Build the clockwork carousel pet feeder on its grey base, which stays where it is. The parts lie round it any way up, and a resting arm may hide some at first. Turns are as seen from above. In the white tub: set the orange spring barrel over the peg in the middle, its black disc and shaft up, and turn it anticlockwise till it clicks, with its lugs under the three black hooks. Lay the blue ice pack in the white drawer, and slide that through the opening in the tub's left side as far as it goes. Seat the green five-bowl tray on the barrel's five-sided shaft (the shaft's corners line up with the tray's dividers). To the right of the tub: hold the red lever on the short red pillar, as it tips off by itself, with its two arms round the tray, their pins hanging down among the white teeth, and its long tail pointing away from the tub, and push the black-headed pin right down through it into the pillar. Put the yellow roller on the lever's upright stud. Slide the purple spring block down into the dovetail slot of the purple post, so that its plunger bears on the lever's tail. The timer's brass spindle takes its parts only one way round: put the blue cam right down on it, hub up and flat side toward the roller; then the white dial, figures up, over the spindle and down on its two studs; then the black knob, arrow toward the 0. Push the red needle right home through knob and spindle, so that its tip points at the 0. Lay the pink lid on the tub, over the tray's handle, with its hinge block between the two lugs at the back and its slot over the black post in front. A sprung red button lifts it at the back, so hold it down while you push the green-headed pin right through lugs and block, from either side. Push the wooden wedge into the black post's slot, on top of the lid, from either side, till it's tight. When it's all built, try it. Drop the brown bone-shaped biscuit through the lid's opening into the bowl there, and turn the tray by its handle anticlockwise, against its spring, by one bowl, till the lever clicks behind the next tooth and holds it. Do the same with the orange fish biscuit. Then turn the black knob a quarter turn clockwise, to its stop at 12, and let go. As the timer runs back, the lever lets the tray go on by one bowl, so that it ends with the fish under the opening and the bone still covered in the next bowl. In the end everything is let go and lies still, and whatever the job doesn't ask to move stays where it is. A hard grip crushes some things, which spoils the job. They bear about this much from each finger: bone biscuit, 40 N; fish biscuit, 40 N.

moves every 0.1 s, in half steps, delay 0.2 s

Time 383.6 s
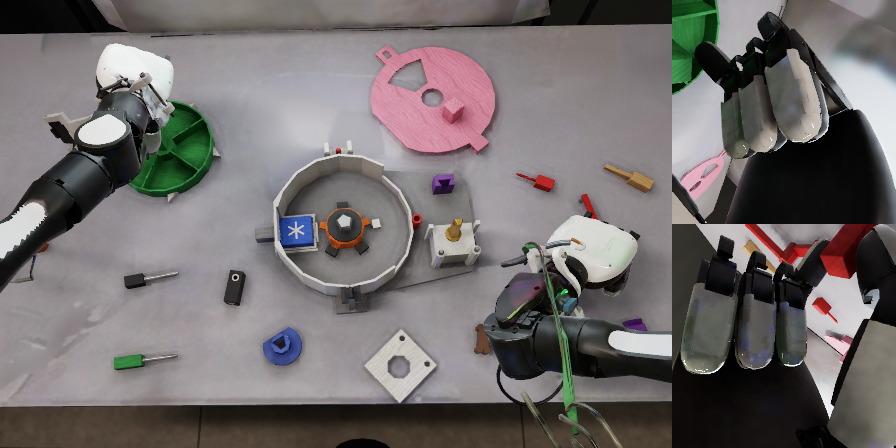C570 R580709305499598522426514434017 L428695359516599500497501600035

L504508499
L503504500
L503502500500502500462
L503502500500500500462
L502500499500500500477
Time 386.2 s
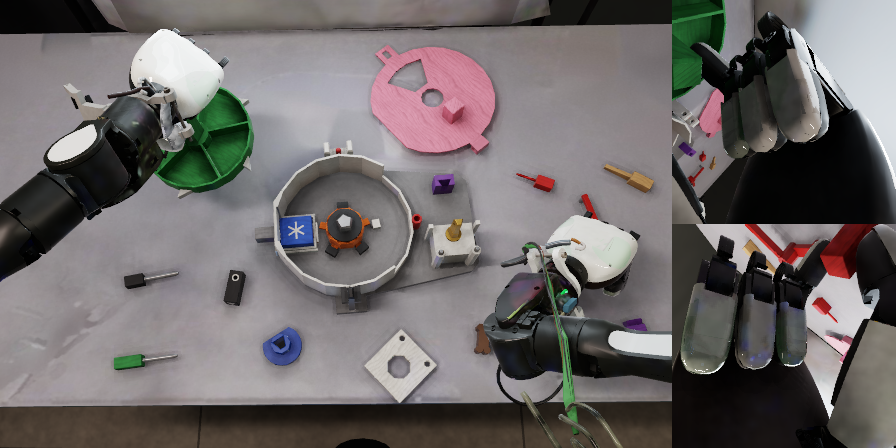C570 R580709305499598522426514434017 L449674350517599501540492591019

L544498472506526501490
L553496470504530499490
L542498476506528501490
L548498474502526499490
L554496475502530499490
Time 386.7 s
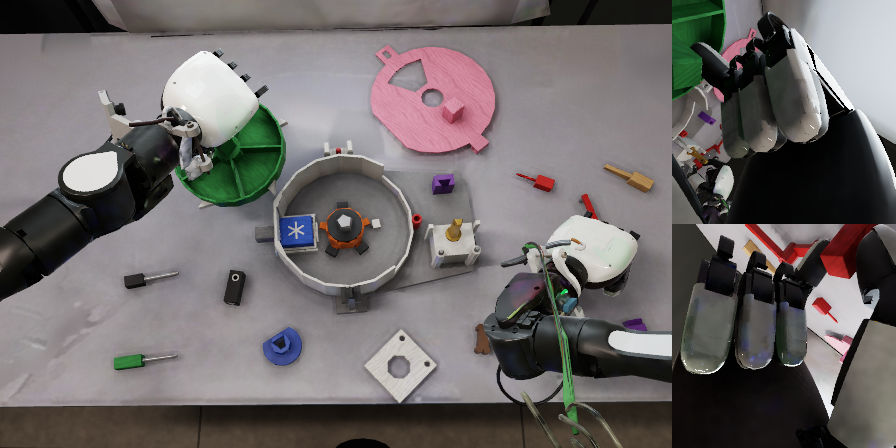C570 R580709305499598522426514434017 L461674344519598501560488579019

L552496476500528497490
L557496472499528498490
L563496470498532501490
L551496477500528503490
L552496479502530506490
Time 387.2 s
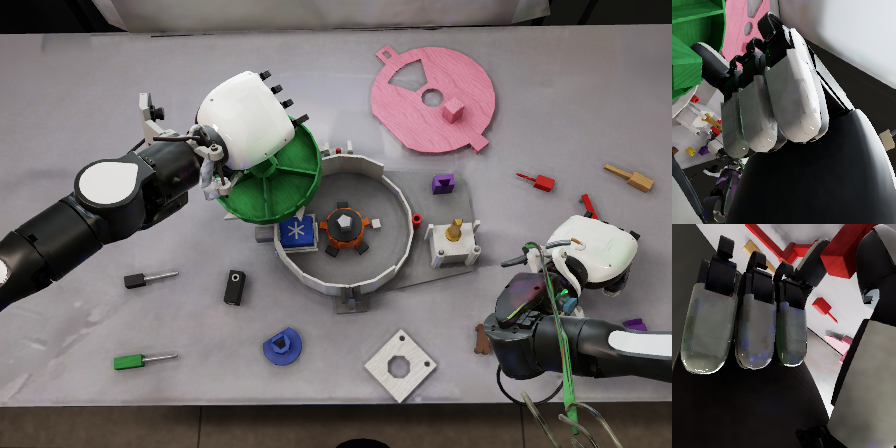C570 R580709305499598522426514434017 L473674337521598495575487565019

L560496475499532506490
L546496481501526504490
L552496479501528507490
L554498477498526507490
L547496482501524507490
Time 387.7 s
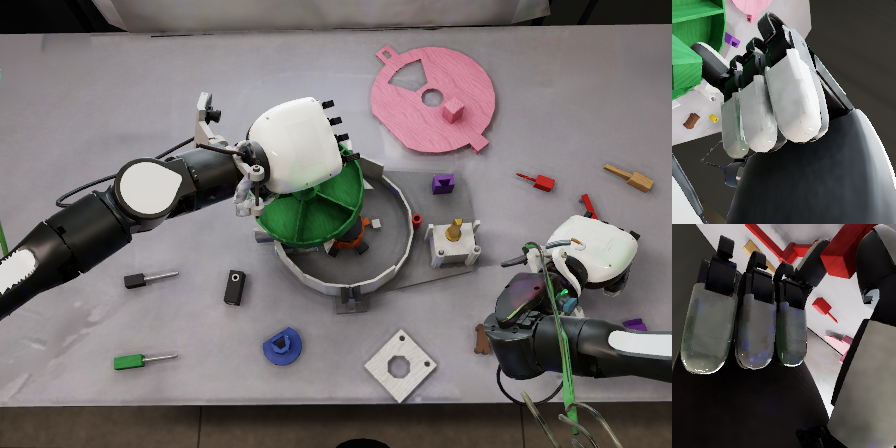C570 R580709305499598522426514434017 L488674329515598487590492542019

L543500483501520507490
L536504487501518507490
L528504490501514507490
L522502492499510506490
L514506499500508503490
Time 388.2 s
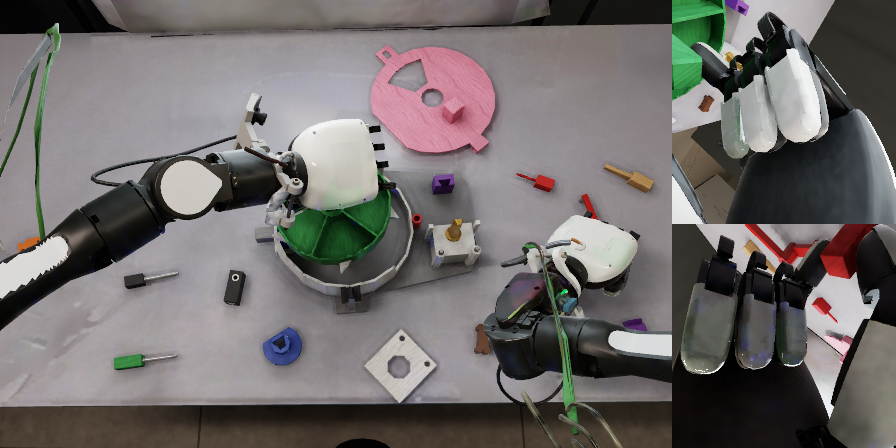C570 R580709305499598522426514434017 L497675325507599485596497528019

L510508500
L504512499498502501490
L503512497
L503508500
L501506502
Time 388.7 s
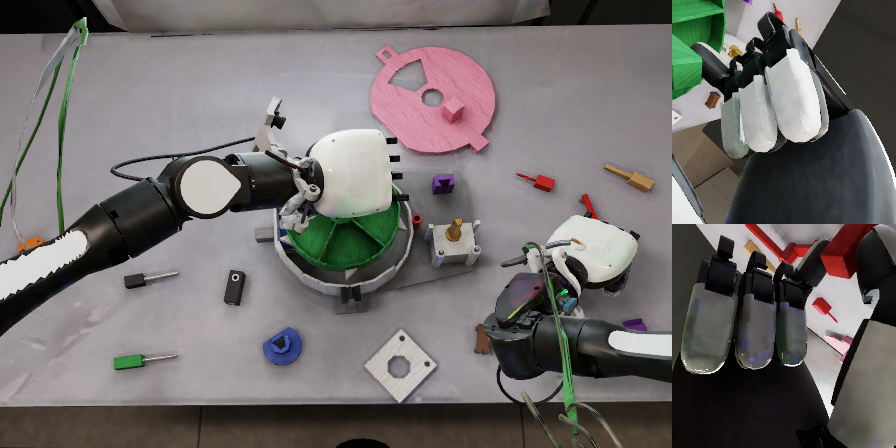C570 R580709305499598522426514434017 L500678324503599484598501522019

L498508504
L497506505
L497502505
L498498504
L498496504
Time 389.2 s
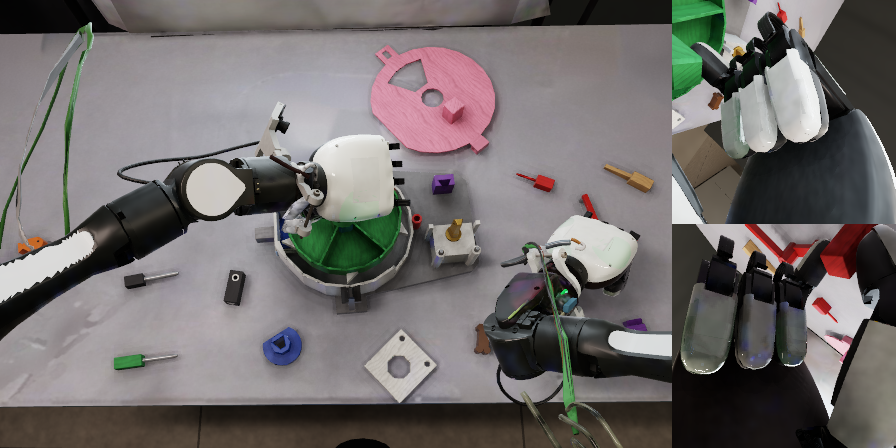C570 R580709305499598522426514434017 L500680324503599484598501522019

L498496504
L498498504
L497498503
L497498503
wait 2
L500502500
L501506502
L500510503
L500514503501500502490
L500512500
L502512499
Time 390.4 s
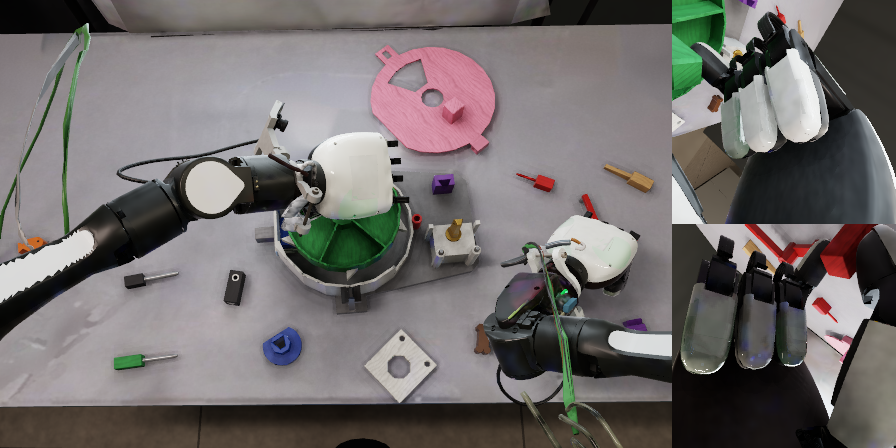C570 R580709305499598522426514434017 L500680325503599485597500522019

L500508500
L500504500
hold
hold
hold
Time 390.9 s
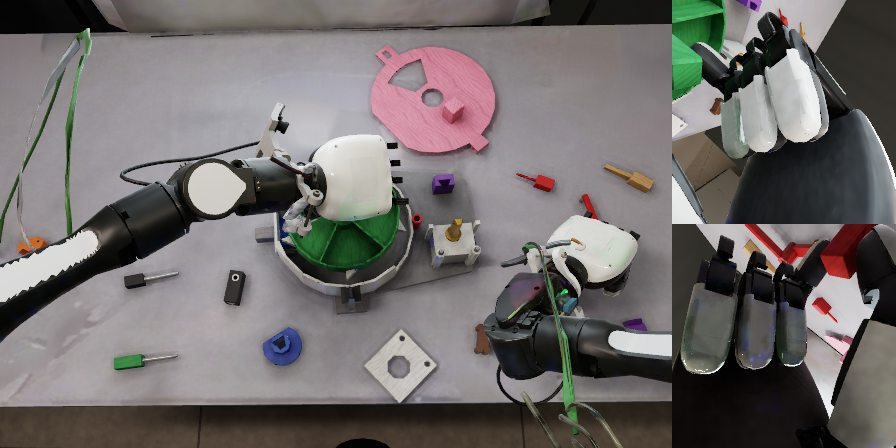C570 R580709305499598522426514434017 L500682325503599485598500522019

L503502497
L505502496
L503502497
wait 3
L502504499
L502508499
L502510499
L502512499
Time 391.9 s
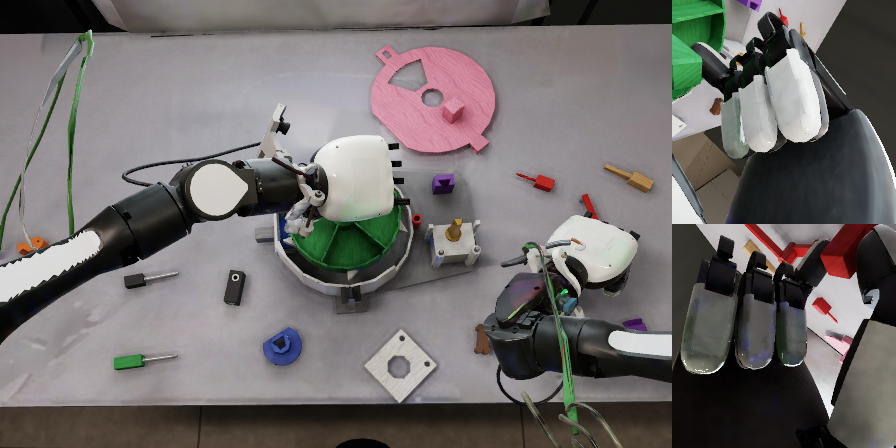C570 R580709305499598522426514434017 L501682325503599485598501522019

L500512500
L498510501
L498506501
hold
hold
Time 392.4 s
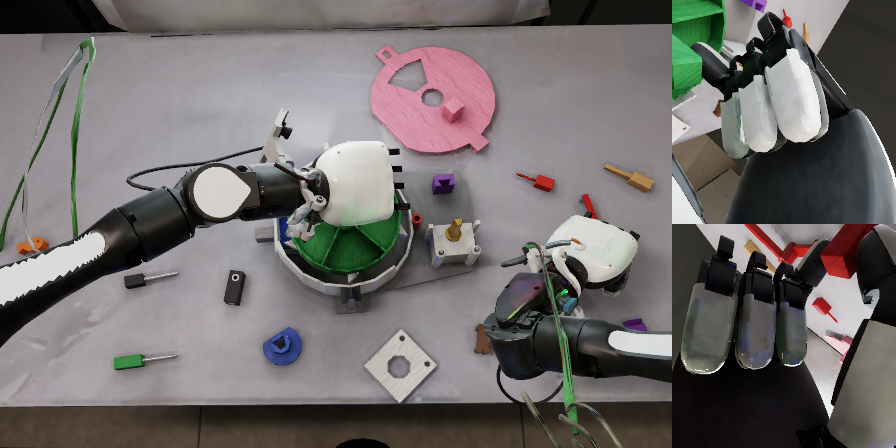C570 R580709305499598522426514434017 L501685325503599485598501522019

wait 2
L500504500
L500508500
L500512500
L500514500
L500510500
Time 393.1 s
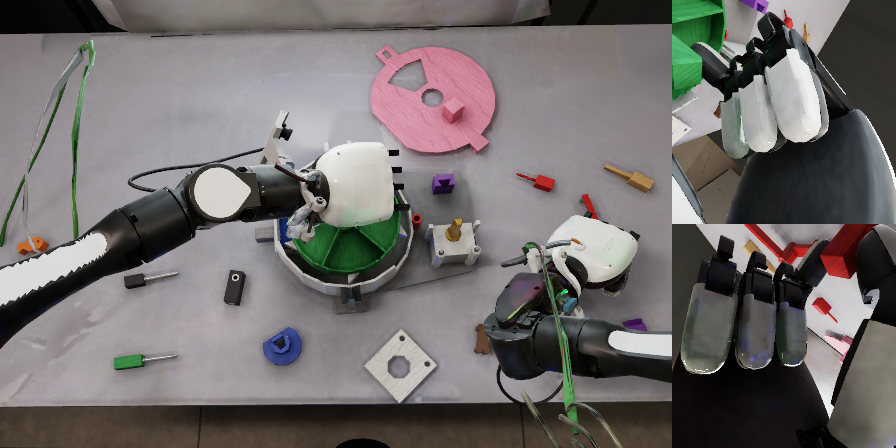C570 R580709305499598522426514434017 L501686325503599485598501522019

L500508500
L500504500
hold
hold
hold
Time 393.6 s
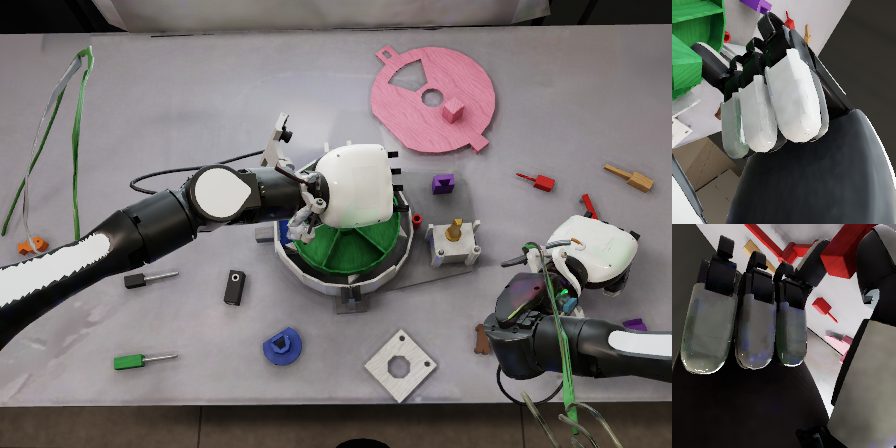C570 R580709305499598522426514434017 L501687325503599485598500522019

L500502500501502502519
L501500502501502502519
L502500499500500500515
L499500498500500500509
L499500498500500500507
L497500500500500500505
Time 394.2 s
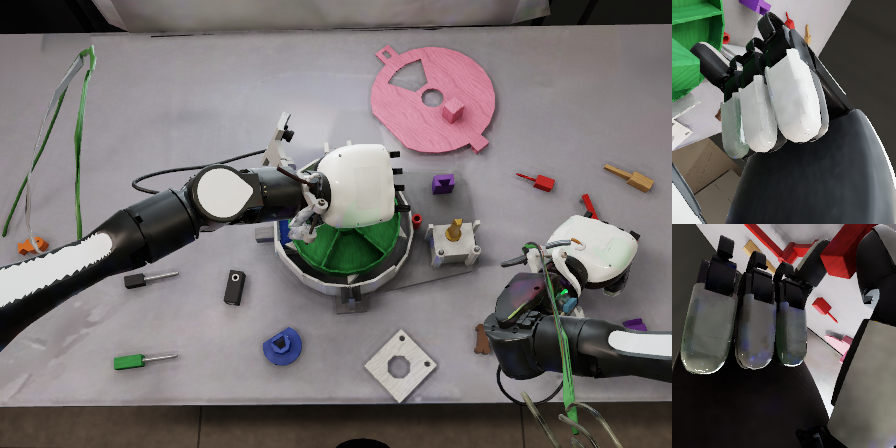C570 R580709305499598522426514434017 L501687325503599486598500522026

L499500498500500500505
L499500498500500500505
R500484500 L498490510500500500505
R500468500 L496482521
R498450507503494500490 L494466538
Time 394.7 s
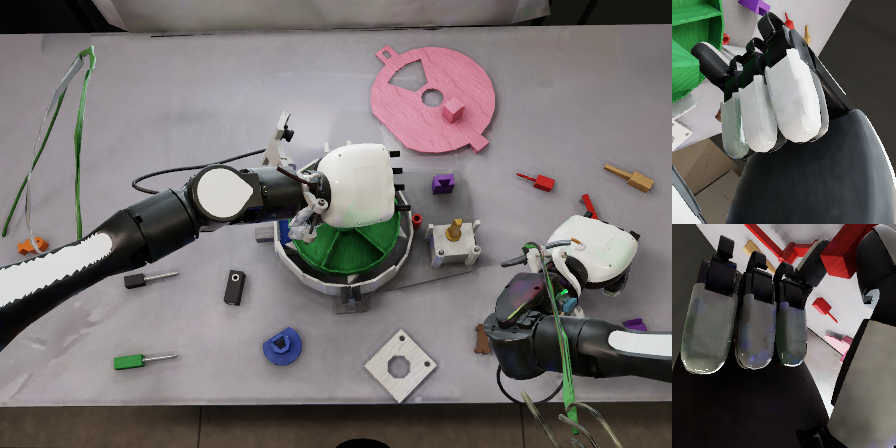C570 R580709305499598522426514434017 L501687325503599485598500522027

R496440511503490500490 L490454552502496499500
R493440513504480502490 L487440564502488496500
R490442516504472502490 L484430572501484494500
R491450515501472502490 L483430568501482494500
R493458513501474502490 L483434562501482494500
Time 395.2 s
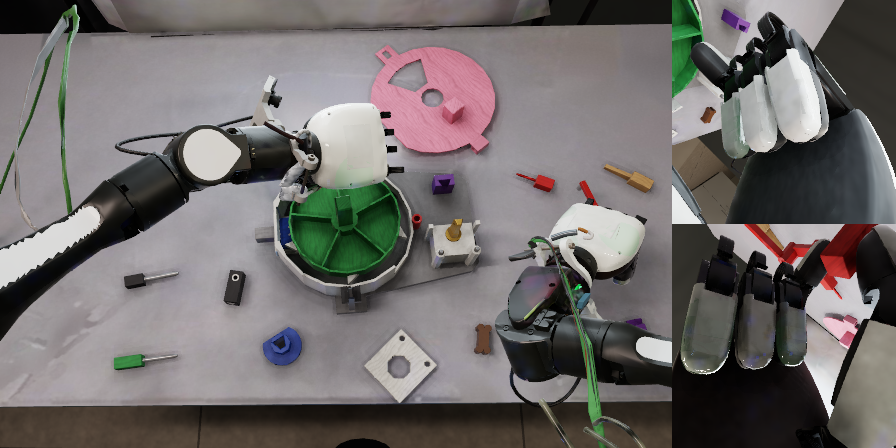C570 R578697306496598521436514424017 L498676336506598483596499529027

R493464513503474500490 L487440554501484494500
R490468513503470500490 L474450544501478492500
R488470514503464500490 L462458536500472490500
R490478516502462499490 L445488508498468491500
R494486515502464499490 L432514488498466491500
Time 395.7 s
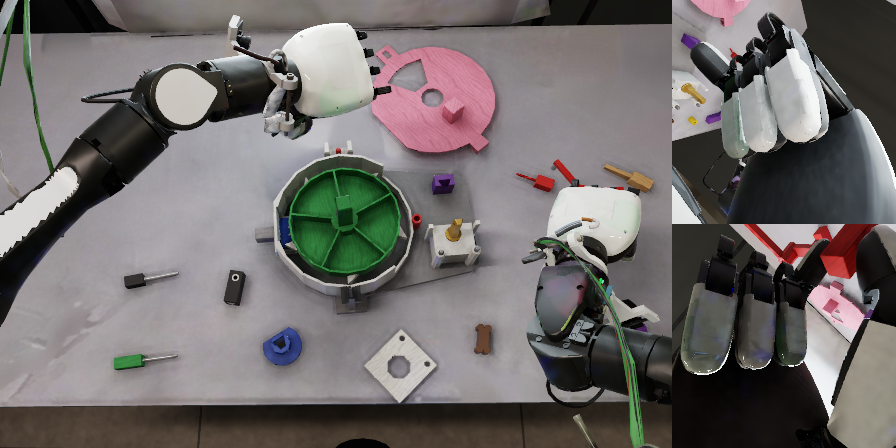C570 R574689310489597520458514410017 L493663347517597482589493546027

R498494510500478500490 L445522480499478496500
R499496508499480498490 L447526473497480497500
R493496511502474499490 L442528467497474493500
R494496512502474499490 L447528466499476493500
R496498511500474497490 L437534466499474496500
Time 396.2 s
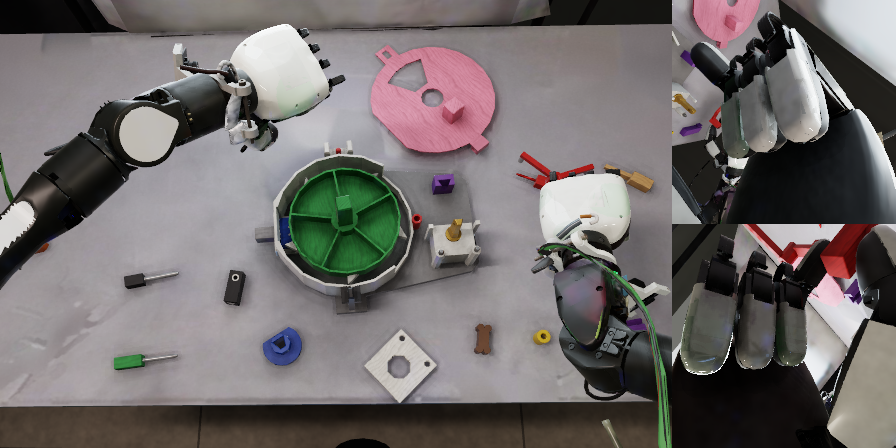C570 R572688312485597517479514403017 L482666344526595485576489564027

R494498512500474497490 L436534462497472493500
R497496513500476497490 L440530464498476494500
R497496513500474497490 L441530462497474493500
R496496514500472497490 L440532461497472493500
R497498513502474496490 L443532464498476494500
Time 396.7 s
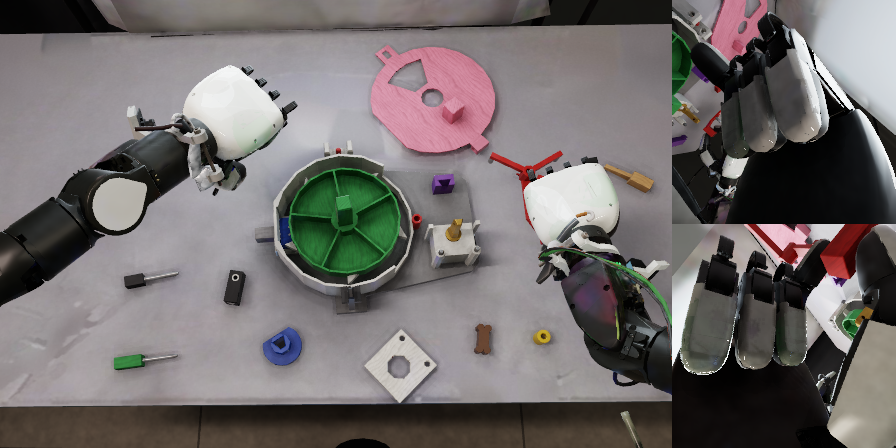C570 R568688315480597513504514401017 L469674335537592489558486580027

R497498513502474496490 L440532464499476496500
R496498514500472497490 L436532462499474496500
R497498513500476497490 L444530463496476495500
R498498514502476496490 L443530464497476497500
R494498515503472497490 L443532461497472493500
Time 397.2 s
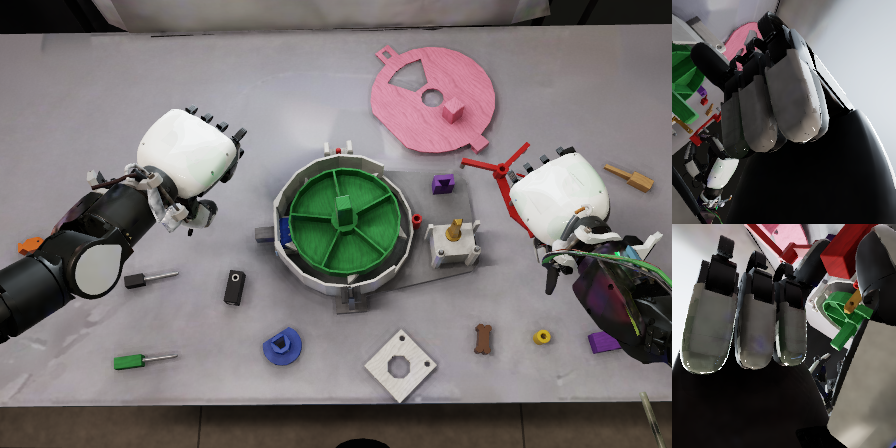C570 R565688317477597509524514404017 L458681327545589495541485590027

R494498515502474496490 L447530463496476495500
R497500515503474495490 L444530463496476495500
R493500516503472497490 L443532461495474494500
R493500516503476497490 L446530464496476495500
R494498518505476496490 L449532462496476495500
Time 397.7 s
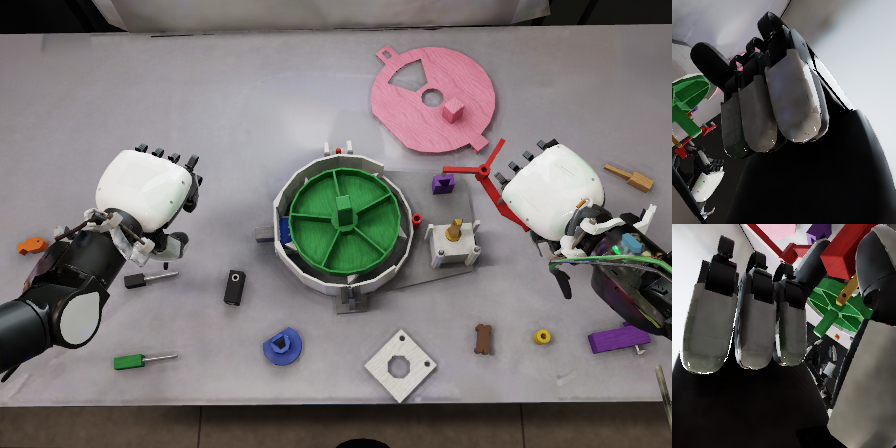C570 R562688320476597503547514413017 L445689318553585504517485597027

R489496519503472497490 L448536457495474494500
R489496519506474498490 L453536461493478495500
R489496522506474498490 L450536460493478495500
R485498517503472500490 L447536460495474494500
R487498518504472499490 L447534463496476495500
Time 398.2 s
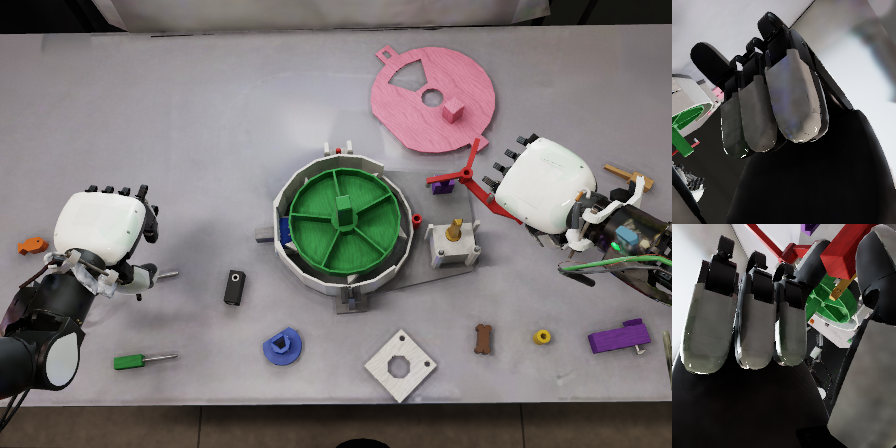C570 R561687322477597499563514424017 L434695310557582511498488599027

R487498518504472499490 L449536462496476495500
R484498518503468500490 L445538457495474494500
R485498517503474500490 L453532464496478495500
R484498518503470500490 L458528467496482498500
R481498518503464500490 L461526470496482495500
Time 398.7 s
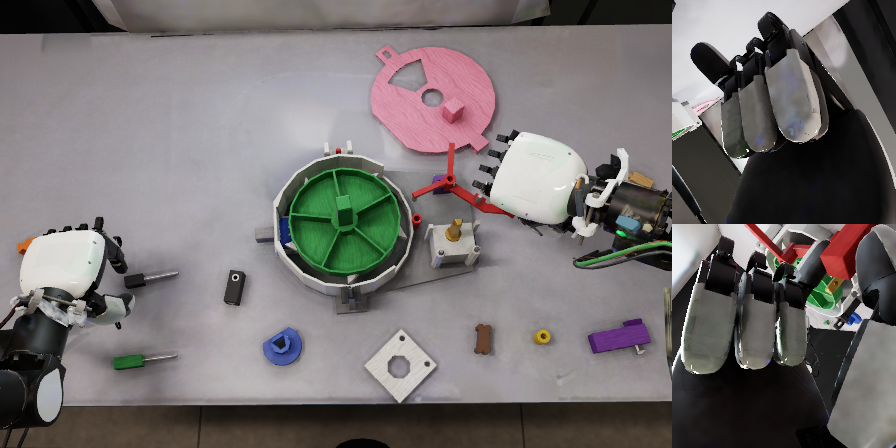C570 R558688325479598494581514443017 L421703300559578522474492596027

R479498522503460500490 L474518480497490497500
R476500522501460502490 L487510490
R475500523501458502490 L499502498
R472500523501458502490
R472500523501458502490
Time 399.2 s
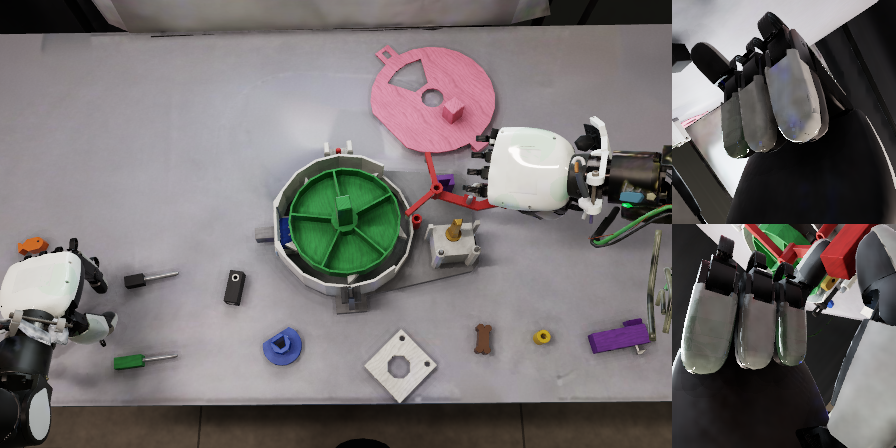C570 R555688328482598488594513468017 L416707296559577525467495594027

R471500521501460502490
R473506517501464502490
R474510513500470503490
R481508508500482503490
R484510505500492503490
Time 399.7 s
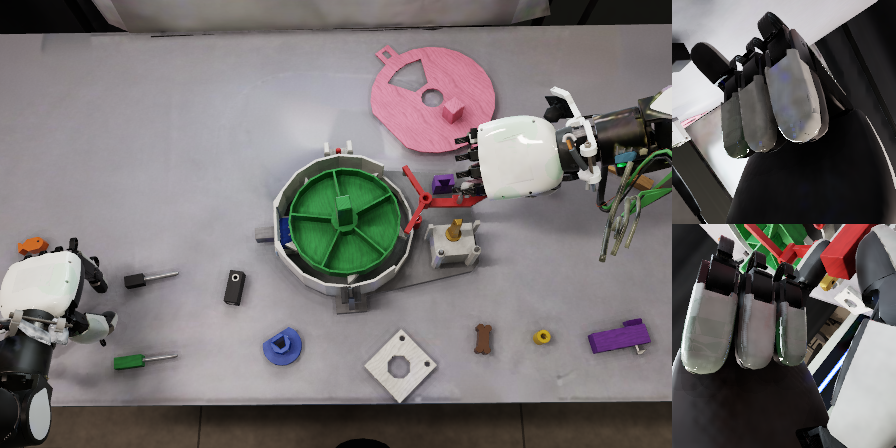C570 R551689332487598483599513501017 L417707297559577525467494594027

R490512503498496501490
R494514502500496500490
R494512499
R494510499
R496510498
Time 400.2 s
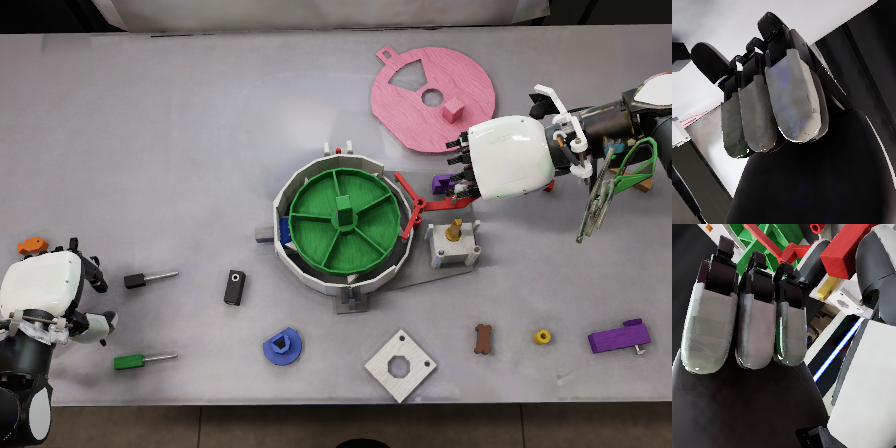C570 R549692333488598482599513506017 L417707297559577525467494594027

R497506500
hold
R496498501
R496498501
R496498501
